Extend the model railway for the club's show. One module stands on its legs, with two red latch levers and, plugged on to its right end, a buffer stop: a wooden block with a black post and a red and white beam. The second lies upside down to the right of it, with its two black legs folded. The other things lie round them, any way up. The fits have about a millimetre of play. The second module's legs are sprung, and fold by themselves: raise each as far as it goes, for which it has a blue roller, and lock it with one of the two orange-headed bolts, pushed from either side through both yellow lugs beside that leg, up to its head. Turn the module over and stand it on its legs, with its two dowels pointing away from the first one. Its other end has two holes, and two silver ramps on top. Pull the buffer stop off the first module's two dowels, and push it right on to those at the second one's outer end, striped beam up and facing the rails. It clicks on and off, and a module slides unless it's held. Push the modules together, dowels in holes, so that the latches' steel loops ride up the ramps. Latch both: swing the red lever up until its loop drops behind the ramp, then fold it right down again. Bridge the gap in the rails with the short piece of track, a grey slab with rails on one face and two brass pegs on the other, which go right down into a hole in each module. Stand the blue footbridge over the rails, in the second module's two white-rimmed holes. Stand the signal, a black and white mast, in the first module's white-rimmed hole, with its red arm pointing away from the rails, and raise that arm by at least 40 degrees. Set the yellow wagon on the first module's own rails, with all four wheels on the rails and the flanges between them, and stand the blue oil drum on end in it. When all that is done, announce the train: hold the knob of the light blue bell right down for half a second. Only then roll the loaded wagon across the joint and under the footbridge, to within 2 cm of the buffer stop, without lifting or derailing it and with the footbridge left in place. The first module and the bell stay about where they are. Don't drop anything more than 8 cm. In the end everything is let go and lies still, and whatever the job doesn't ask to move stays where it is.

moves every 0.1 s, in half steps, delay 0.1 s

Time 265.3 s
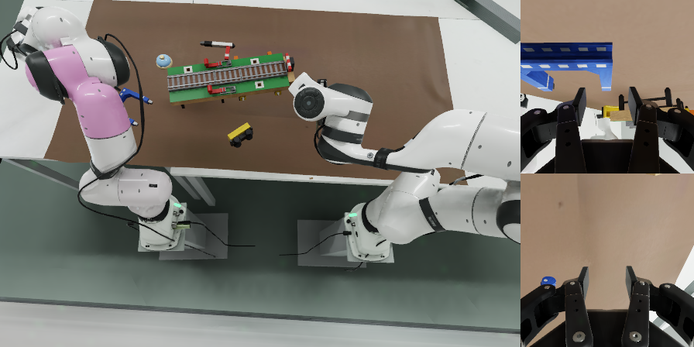C573 R561718374530582548498450586045e635630276 L373751412569564467543499590048e397654357

L502498498
L502500496
L502502496
L502502496
L502502496
hold
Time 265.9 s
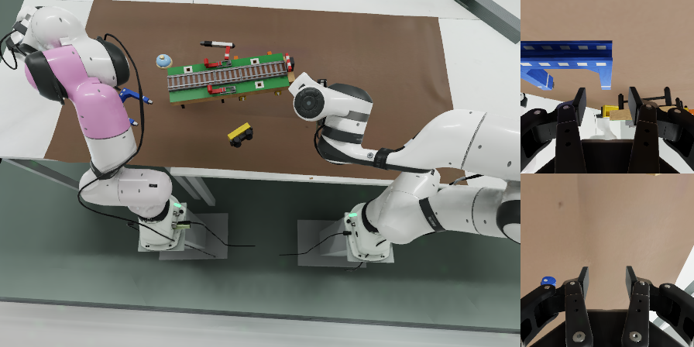C573 R561718374530582548498450586045e635630276 L373751412569564467543500590048e397654357

hold
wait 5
L508510498
L516518493
L527528488
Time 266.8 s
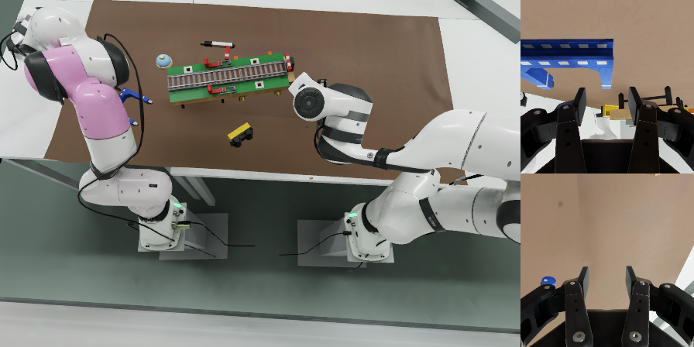C573 R561718374530582548498450586045e635630276 L374751412570564467543500590048e397654357

L535536486
L529530488
L527528488
L524524491
